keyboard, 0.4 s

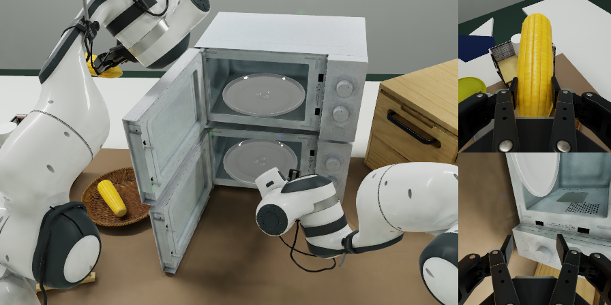R 154 820 875, 27 51 82, 21 -86 47, 62. L -315 432 907, -72 58 38, 53 11 84, 41. Camera 967, -3 61 79, 100 4 0

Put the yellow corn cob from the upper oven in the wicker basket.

R> a37 f35 w19 i1 q11 l2 x4 L> a17 f48 w30 k5 e1 l6 x39
